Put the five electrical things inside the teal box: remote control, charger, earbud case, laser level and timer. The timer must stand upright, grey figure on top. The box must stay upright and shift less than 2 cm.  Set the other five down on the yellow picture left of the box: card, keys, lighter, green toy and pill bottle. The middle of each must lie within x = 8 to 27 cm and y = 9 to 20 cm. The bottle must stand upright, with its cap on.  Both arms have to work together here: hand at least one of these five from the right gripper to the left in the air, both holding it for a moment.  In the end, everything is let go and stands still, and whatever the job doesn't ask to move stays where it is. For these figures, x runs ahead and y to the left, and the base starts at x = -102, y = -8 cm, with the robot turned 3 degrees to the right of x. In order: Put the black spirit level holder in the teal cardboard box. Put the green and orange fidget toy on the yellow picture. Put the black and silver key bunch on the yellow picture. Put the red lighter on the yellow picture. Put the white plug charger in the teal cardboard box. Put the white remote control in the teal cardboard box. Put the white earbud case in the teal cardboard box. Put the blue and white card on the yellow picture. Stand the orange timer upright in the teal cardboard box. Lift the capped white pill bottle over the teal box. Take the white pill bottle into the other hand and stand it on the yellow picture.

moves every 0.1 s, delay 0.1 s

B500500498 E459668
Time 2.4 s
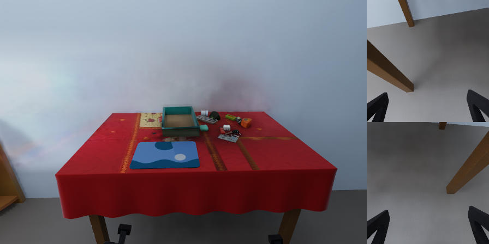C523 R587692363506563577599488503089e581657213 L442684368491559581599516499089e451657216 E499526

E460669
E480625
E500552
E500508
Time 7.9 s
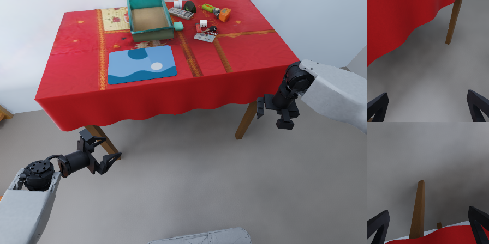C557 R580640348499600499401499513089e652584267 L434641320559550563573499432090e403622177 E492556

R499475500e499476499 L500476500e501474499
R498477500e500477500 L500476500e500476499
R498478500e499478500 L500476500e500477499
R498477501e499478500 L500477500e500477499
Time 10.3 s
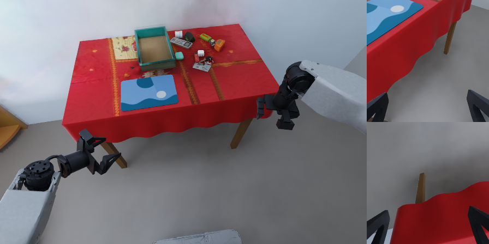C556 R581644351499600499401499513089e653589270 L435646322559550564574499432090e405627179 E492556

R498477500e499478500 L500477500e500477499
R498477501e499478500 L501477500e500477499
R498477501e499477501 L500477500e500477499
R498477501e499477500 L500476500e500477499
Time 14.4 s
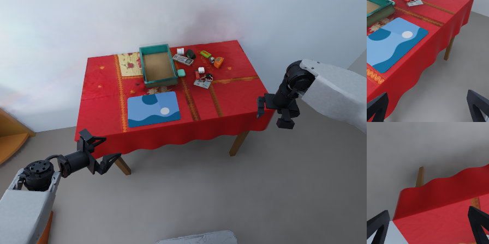C556 R585646353500600500401500512089e658591273 L439649323559550564574499433090e410630180 E492556

B519506501
L500498500 B519506501
L500498500 B519506501
L500498500 B519507501
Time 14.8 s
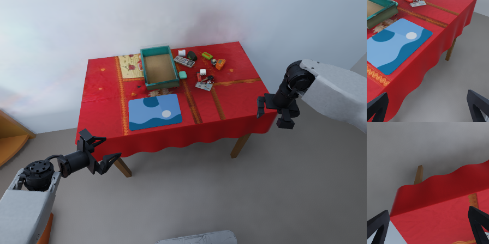C557 R584646350500600500401500514089e655591268 L437649322560550563573499431090e406630180 E492556

L500498500 B519507501
L500498500 B518507501
L500498500 B518507501
B518507501
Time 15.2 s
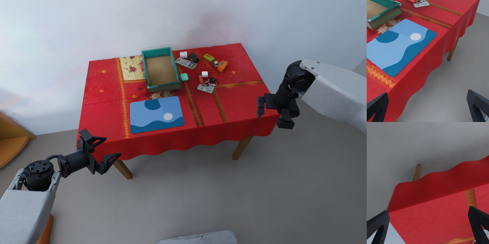C557 R582646347500600500401500514089e653591265 L435648319560550563573499431090e404630177 E492556

L500498500 B519506500
L500498500 B519506501
B519506501
L500498500 B519507501
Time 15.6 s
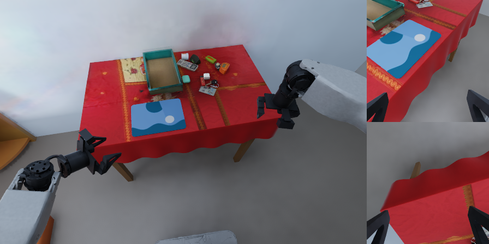C557 R583646352500600500401500513089e654591271 L436648323559550563573499432090e406630180 E492556

L500498500 B519507501
L500498500 B519507501
L500498500 B519507500
L500498500 B519506500
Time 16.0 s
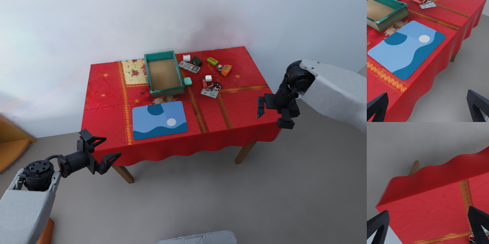C557 R584648348500600500401500514089e655592266 L438650320560550563573499431090e406631178 E492556

B519506501
R500498500 B519506501
L500498500 B519507501
B519507501
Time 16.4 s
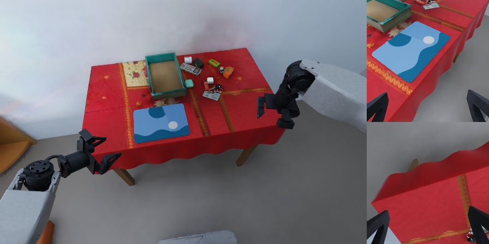C557 R584647352500600500401500512089e656592271 L438650322559550564574499432090e408631179 E492556

L500498500 B519507501
L500498500 B519507501
R500498500 L500498500 B519507501
L500498500 B519507501
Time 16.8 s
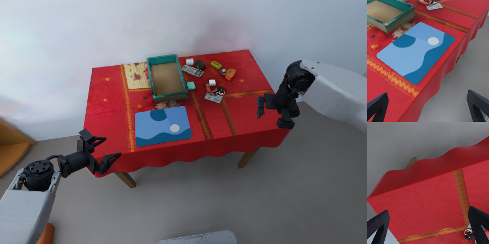C557 R584645350500600500401500514089e656590268 L438648322560550563573499432090e407629179 E492556

L500498500 B519506501
L500498500 B519506501
B519506501
B518507501
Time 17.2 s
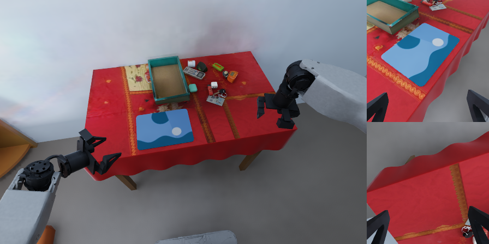C557 R579647345500600500401500513089e650592263 L433649317560550563573499432090e402630174 E492556

B518507500
B518507500
B519507501
B519506501
